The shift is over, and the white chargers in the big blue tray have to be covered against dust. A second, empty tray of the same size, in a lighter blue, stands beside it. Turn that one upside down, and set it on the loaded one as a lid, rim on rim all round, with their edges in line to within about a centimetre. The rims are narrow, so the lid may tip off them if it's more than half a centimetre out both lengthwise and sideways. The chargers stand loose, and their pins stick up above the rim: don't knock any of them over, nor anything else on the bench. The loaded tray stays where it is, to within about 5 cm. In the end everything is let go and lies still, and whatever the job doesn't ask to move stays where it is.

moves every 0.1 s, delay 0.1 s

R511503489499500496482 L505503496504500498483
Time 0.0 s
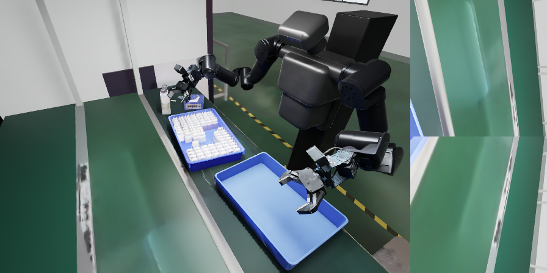C537 R458647519446557438425501566107e565632567 L562647360419556482480502598107e665640411

R521505479499499492482 L510505492508501497483
R534507464498498487460 L516506483511500495460
R541507456497498485467 L520509479514500493466
R544507451497498484460 L521508477515499493460
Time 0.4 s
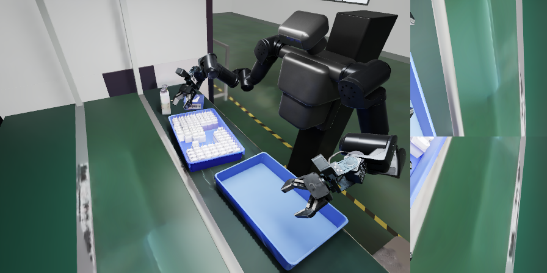C537 R468651510455564437426513566074e564634564 L567650357423563492481489598075e664639405

R544508451497499484466 L521508476514499493465
R544507450497499484460 L521509477515499493460
R544507452498500483471 L522510478516498492470
R549510455500502480477e481487510 L522511479516497492476
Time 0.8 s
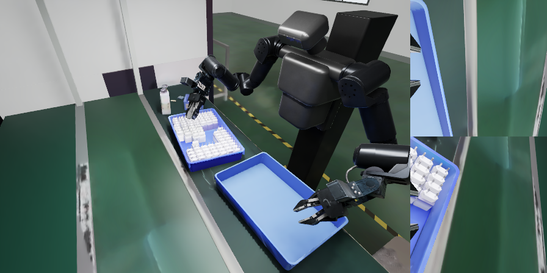C537 R484655492470569434429530564023e562636557 L575654350429570508480469593025e665633392

R561510446499502475488e484496496 L527512474515496491488
R570510439499502472489e487497495 L528513475515496490489
R576511435499502469500e488497497 L525513480516497491495
R579514435501503467500e490498496 L525514479516497491500
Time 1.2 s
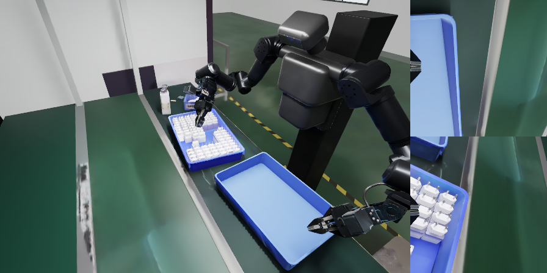C537 R496658477480571432436543564000e559635558 L584659342437575522472452583000e669621378

R579519438503503466500 L524515482517497491500
R566521451504502471500 L519512485514497492500
R547516463502500482500 L515509487511497493500e498469478
R519506483501500493500e500502494 L507504493506498497500e500478486
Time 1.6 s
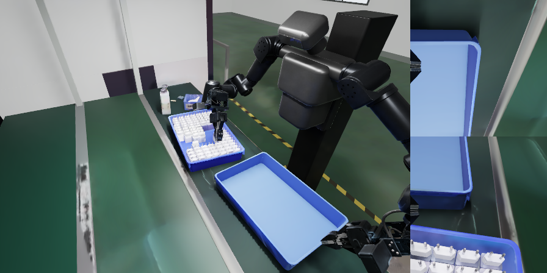C537 R522664456505575434459562567000e558636554 L592663336444574538463437568000e668610368

R507501493e497499501 L507504494500499497500
L502502501
hold
hold
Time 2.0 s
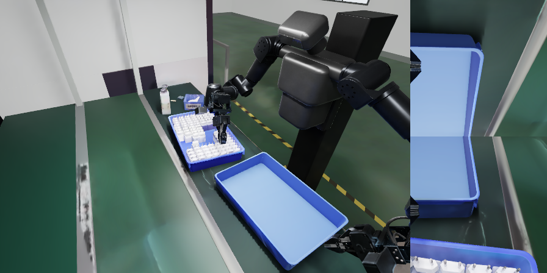C537 R523664454507575434460562567000e557637553 L594664335446575537461438568000e669606366

hold
L501504507497498498500
L501508514493497496500
L498510522490496496500
L502512524487494495500
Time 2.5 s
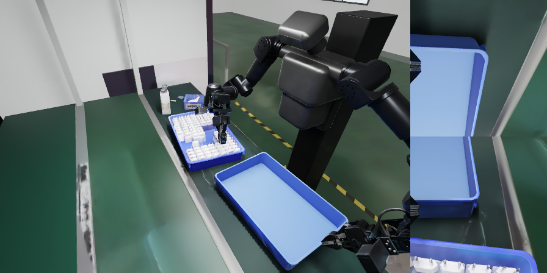C537 R523664454507575434460562567000e557637553 L594667338448580530456445571000e670611370

L504515527486493494500
L503516529486494494500
L501521526488495494500e516515531
L500526524490495495500e518506526
